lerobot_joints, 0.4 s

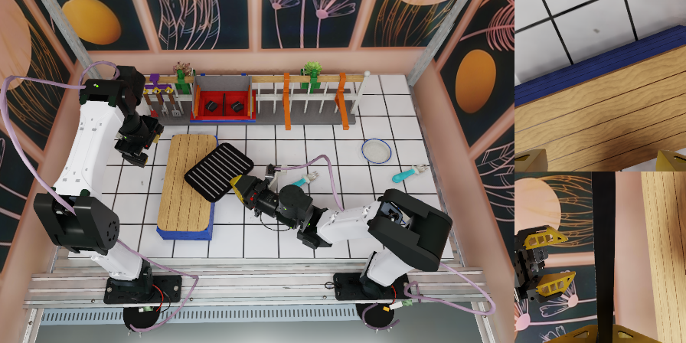R joints 58 89 28 57 3 92, 229 55 171, 56 82 -8, -7 -5 -100, 5. L joints -5 94 98 -87 1 -74, 306 275 217, 12 -2 -99, 92 -36 12, 49. Camera -164 1 945, 48 0 -88, -1 -100 0
{"right_j1.pos": 58.3, "right_j2.pos": 89.1, "right_j3.pos": 28.0, "right_j4.pos": 56.9, "right_j5.pos": 2.9, "right_j6.pos": 91.5, "right_grip.pos": 5, "left_j1.pos": -5.3, "left_j2.pos": 93.7, "left_j3.pos": 98.1, "left_j4.pos": -87.0, "left_j5.pos": 0.8, "left_j6.pos": -74.0, "left_grip.pos": 53}

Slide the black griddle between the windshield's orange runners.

{"right_j1.pos": 67.2, "right_j2.pos": 89.6, "right_j3.pos": 34.0, "right_j4.pos": 57.4, "right_j5.pos": 35.7, "right_j6.pos": 92.2, "right_grip.pos": 0, "left_j1.pos": -4.9, "left_j2.pos": 93.3, "left_j3.pos": 97.2, "left_j4.pos": -86.7, "left_j5.pos": 1.1, "left_j6.pos": -73.1, "left_grip.pos": 54}
